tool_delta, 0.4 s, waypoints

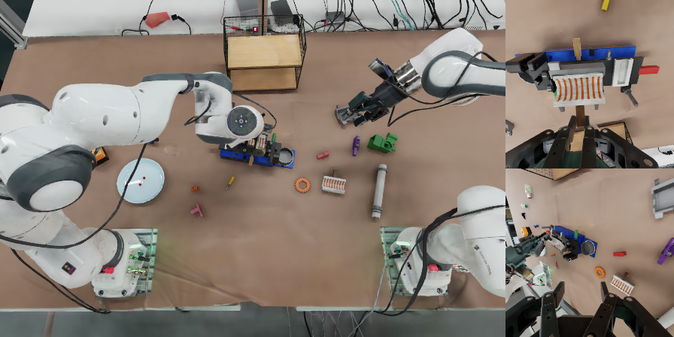R 301 798 441, -60 77 -21, 79 61 2, 60. L -9 894 479, 10 89 44, -97 -1 23, 14. Camera 1055, -2 94 33, 100 2 0

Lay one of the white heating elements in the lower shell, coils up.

R500500500500500500499 L500501497498494500486
